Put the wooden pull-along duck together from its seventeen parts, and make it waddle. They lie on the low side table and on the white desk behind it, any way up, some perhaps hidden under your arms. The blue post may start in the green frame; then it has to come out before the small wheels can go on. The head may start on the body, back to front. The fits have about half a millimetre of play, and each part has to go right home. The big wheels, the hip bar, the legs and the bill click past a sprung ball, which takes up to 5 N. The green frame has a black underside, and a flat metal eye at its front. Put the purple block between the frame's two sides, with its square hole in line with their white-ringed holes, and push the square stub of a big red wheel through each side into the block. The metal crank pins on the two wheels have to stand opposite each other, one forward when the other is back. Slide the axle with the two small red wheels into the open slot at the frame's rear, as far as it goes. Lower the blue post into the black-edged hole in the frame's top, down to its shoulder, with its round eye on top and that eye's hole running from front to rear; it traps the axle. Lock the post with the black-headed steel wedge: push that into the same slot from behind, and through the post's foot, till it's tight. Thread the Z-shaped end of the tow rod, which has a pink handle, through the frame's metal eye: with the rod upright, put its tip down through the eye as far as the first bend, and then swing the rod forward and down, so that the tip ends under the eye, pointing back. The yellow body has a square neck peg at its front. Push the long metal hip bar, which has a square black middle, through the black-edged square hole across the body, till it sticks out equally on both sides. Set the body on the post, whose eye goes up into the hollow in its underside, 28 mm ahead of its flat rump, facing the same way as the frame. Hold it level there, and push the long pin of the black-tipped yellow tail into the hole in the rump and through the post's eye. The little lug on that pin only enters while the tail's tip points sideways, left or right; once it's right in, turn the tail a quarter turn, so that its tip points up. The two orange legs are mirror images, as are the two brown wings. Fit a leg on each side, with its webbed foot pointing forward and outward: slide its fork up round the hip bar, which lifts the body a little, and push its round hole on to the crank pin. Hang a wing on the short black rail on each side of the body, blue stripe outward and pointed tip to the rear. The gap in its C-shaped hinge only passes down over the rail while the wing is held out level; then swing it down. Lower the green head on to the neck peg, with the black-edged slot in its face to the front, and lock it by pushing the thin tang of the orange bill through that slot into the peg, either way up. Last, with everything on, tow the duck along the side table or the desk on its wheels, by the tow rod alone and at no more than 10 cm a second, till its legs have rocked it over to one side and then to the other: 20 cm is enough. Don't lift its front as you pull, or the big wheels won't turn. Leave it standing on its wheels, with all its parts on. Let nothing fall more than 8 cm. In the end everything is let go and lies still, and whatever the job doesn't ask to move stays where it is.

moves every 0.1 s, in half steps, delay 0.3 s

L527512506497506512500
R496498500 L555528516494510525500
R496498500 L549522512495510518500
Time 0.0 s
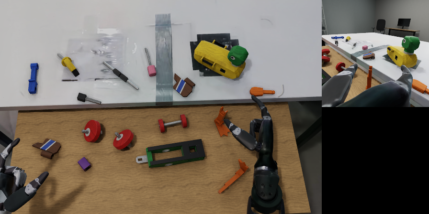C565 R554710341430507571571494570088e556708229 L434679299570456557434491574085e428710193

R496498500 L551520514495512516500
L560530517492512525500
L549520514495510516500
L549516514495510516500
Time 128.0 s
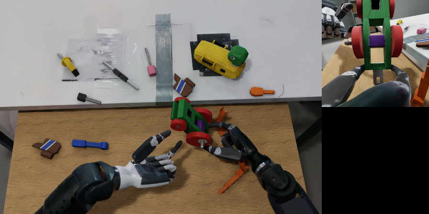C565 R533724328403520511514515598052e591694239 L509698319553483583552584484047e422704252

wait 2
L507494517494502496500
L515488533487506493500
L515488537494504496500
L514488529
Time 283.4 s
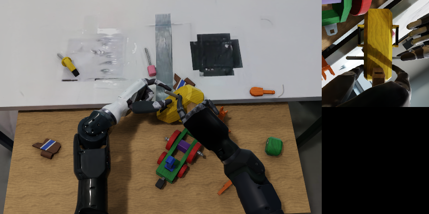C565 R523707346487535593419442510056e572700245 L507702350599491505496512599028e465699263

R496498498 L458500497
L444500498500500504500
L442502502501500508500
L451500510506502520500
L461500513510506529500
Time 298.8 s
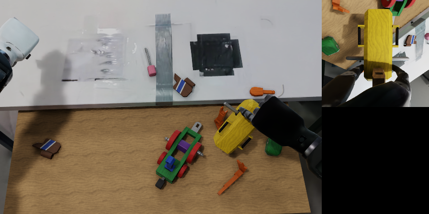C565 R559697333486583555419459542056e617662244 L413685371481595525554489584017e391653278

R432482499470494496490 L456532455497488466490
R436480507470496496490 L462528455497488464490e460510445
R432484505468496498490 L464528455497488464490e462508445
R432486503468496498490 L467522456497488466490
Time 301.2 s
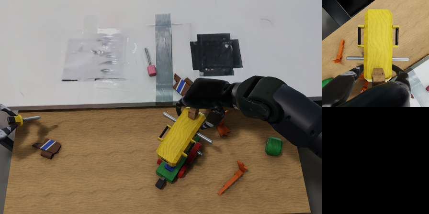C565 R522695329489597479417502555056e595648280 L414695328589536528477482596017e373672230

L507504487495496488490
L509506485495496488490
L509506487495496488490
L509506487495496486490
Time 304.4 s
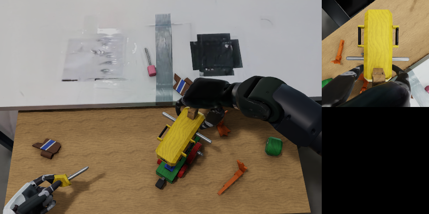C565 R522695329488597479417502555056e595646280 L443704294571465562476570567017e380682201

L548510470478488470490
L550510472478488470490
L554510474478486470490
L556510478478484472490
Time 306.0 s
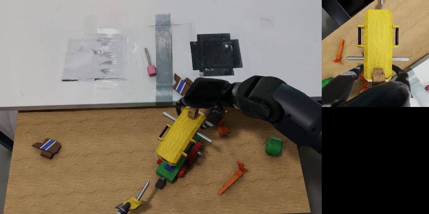C565 R522694329489597480417502555056e595645280 L484715282523483596511598514016e427708189

R504514502 L508496503
R502516502 L502498504
R500518500 L502500502
R500522498
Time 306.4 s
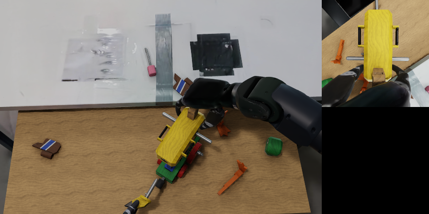C565 R522695329488597480416502555056e595644281 L488715284521485597513598513016e434710189

R500522496
R498516496
R498508496
R498504496
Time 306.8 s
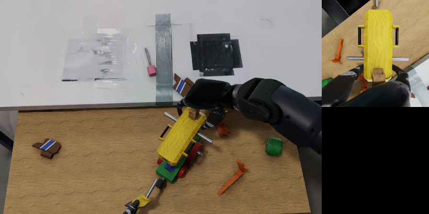C565 R523697330489597480417502556056e595645280 L488715284521485597513598513016e435710189

R498504496
R498504498
R500504498
R498504498
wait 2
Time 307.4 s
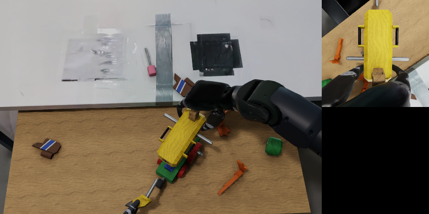C565 R523698329489597480417502556056e595646280 L488715284521485597513598513016e435710189

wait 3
R500504498500498502490
R498508494498498504490
R497514492496498504490
R498514494494500504490
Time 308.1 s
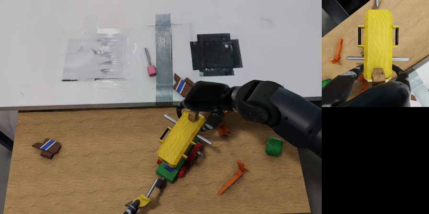C565 R522699329489597480417502555056e595646280 L488715284521485597513598513016e435710189

R498508496
hold
hold
hold
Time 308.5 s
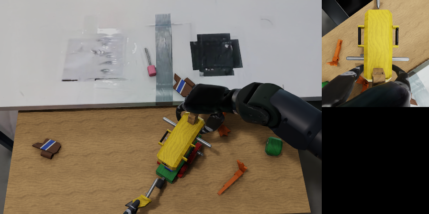C565 R522701328487597478416501554056e595648280 L488715284521485597513598513016e435710189

hold
hold
hold
R500504500
R500510500
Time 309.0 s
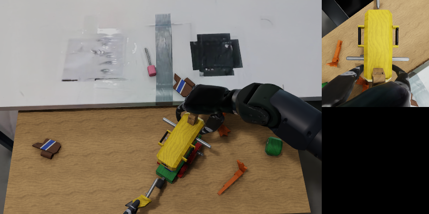C565 R522701328486596477416501555056e595648280 L488715284521485597513598513016e435710189

R500514500
R502516500
R502510498
R502506498
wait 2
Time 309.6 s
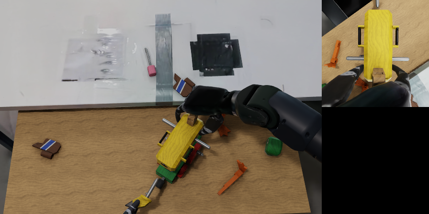C565 R522703328485596477416500555056e595649280 L488715284521485597513598513016e435710189

hold
hold
hold
hold
hold
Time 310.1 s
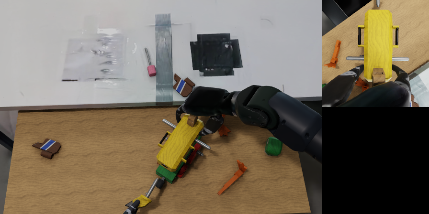C565 R522704328486596477416501555056e594649279 L488715284521485597513598513016e435710189

R500510502
R500518502
R498524498
R498524496
R498518496
R498514496
R498514498
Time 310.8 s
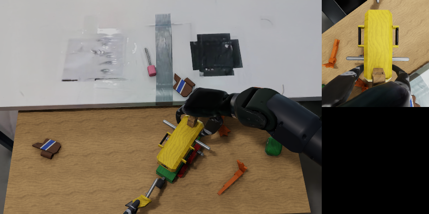C565 R522707328486596478416501555056e594651279 L488715284521485597513598513016e435710189

R498514498
R498514498
R498512496e496494504
R498508496e498492504
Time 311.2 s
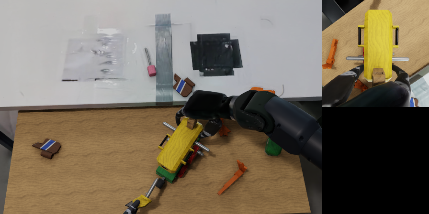C565 R522710328486596478416501555056e593652279 L488715284521485597513598513016e435710189

R502504500
hold
R504502500
R504504500
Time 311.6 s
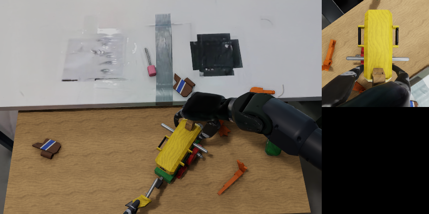C565 R521711328485596478416499554056e593652280 L488715284521485597513598513016e435710189

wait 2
R504500500500504500490
R508500499502508500490
R504504498500506500490
R500508496
R498508496
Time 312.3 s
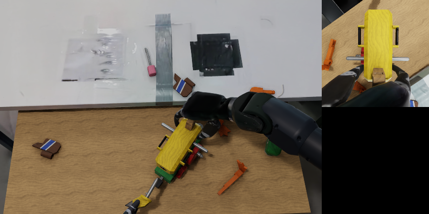C565 R521711328485596478417500555056e593652280 L488715284521485597513598513016e435710189

R498506496
hold
hold
hold
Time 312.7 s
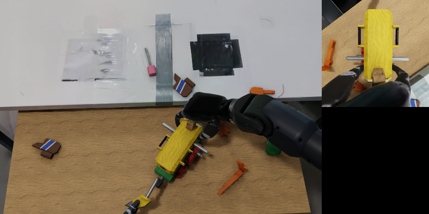C565 R522711328484596478418499557056e594652279 L488715284521485597513598513016e435710189

R502502498502504498490
R506500500504506498490
R504506500
R502512500
R502512500
R502510500
R502510500
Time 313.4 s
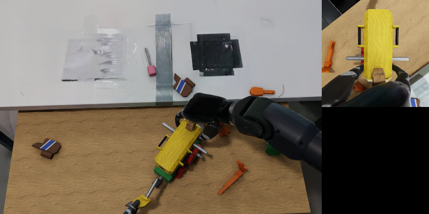C565 R521711328484597480419498558056e594653278 L488715284521485597513598513016e435710189

R502510500
R502510500
R502510500
R502510500
R502510500
R502510500
R504510500
R502510500
R502510500
R502510500
R506506500498504496490
R510500499498508496490
R515498507500508498490
R515498515
R515500519 L503500510
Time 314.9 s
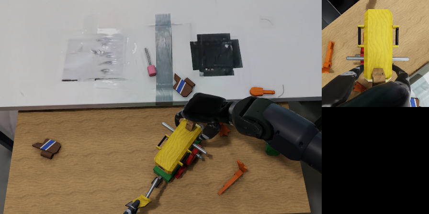C565 R521711328483597480419498559056e595653278 L488715284521485597513598513016e435710189

R518500521 L506502520500504500490
R518500521 L508500527500506500490
R520500523 L510496531502508500490
R518500523 L510494531502508500490
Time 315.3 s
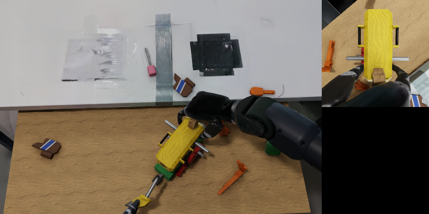C565 R523711329483596480421499561056e595653278 L488715284521485597513598512016e435710190

R518500523 L508496529502508502490
R513500515 L504498520e504506522
R507500508 L505498518e503504518
R504500504 L505500518500502500490
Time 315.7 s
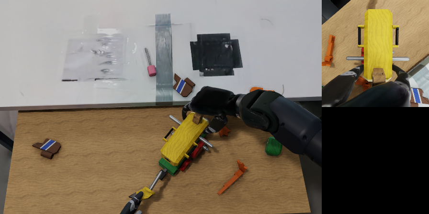C565 R526711333483596480421499561056e594652279 L491715289525485596514598511016e435712197

R502500502e498486506 L509498517500504498490
Re498486506 L507496517502504500490
R506500504 L505498518502504500490
R504500504 L503498518500504500490
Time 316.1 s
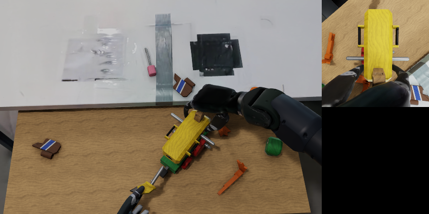C565 R527711334483596480421499561056e594652279 L491715292528485595514598512016e435713201

L503498514
L503498510
hold
hold
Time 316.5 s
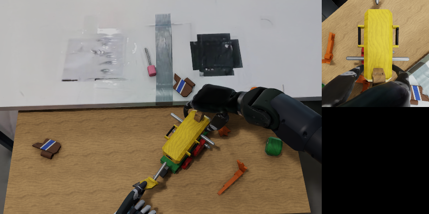C565 R527711334483597480421499561056e594650280 L493715295529485594515598511016e435714204

hold
hold
L504500506500502502490
L507498512
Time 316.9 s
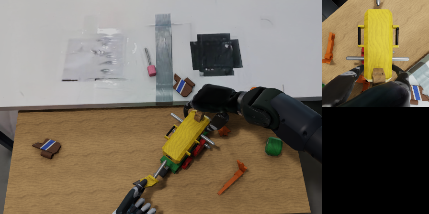C565 R527711334483597480421499561056e594650280 L493715296530485594514598512016e435714206

L507496512
L507496512500502500490
L509496513
L507496512
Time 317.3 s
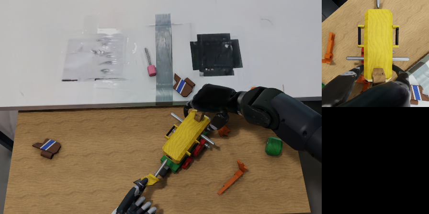C565 R527711334484597480421499561056e594650280 L493715297531485594513598511016e435714207

L509496511
L509498513e498502522
L507498510e496500520
R496498496 L504498506
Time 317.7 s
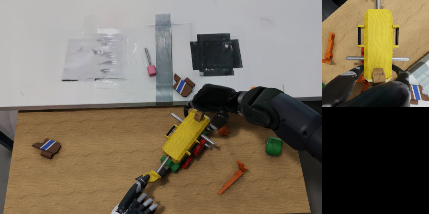C565 R527711334484597480421499561056e594650280 L494715299531485594513599511016e435714210

R494500494
R494500494
R494500496
R496500496
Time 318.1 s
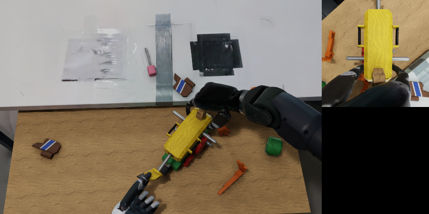C565 R528711335484597481422499562056e594650280 L495715300532486594513599511016e435714212

R496500496
R496500496
R496500496
R496500496
R496500496
R496500496
R498500496
R498500496
R498500496
R498500496
R498500496
hold
L496500498498500502490
L492502499498502502490
L492502499
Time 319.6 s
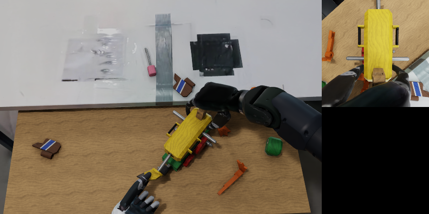C565 R528711335484597481422499562056e594650280 L495715301532486594513599511016e435714213

L494504498
L494504498
L494504500
L496504500
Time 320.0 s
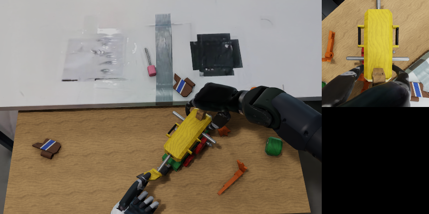C565 R528711335484597481422499562056e594650280 L495715300533486594513599510016e434714213

L496504500
L496502498
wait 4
L498502498
L496502496498502502490
L496502498
hold
R504500506
R504500506
R504500504
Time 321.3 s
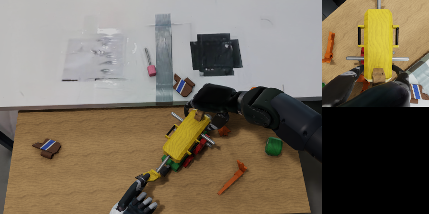C565 R527711334484597481421499561056e594650280 L494716300533488594512599509016e433714213

R502498504
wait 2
L504498502
L508496501500498500490
L508498505
L511500509
L509500507
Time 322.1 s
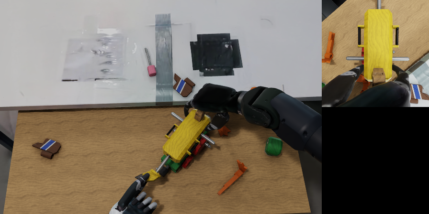C565 R527711334484597480421499562056e594650280 L494716300533488594511599509016e433714213

L504500504e497500512
Le495500508
hold
hold
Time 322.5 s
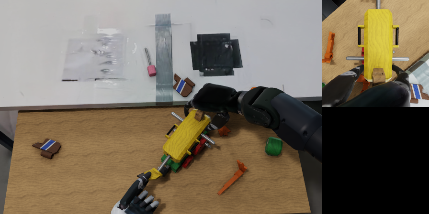C565 R527711334484597480421499562056e594650280 L495716301533489594511599508016e434715214

hold
hold
hold
L507496508507500513490
L511494513516502525490
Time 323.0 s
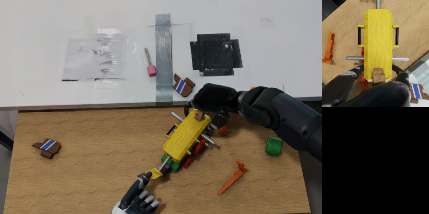C565 R527711334484597480421499562056e594650280 L495716301533489594511599508016e434714215

L515494515518504529490
L515496515518504531490
L515496515509502517490
L515498517
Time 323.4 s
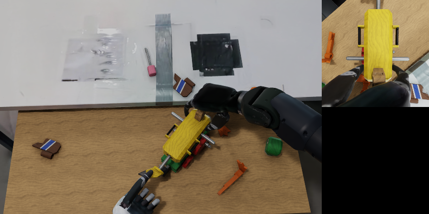C565 R527711334484597480421499562056e594650280 L496715303535486593500599515016e435715217

L514500519489502487490e527502510
R496500496 L514500519480500475490e527502510
R491502493 L514500521480500471490
R489504491 L516498521482500475490
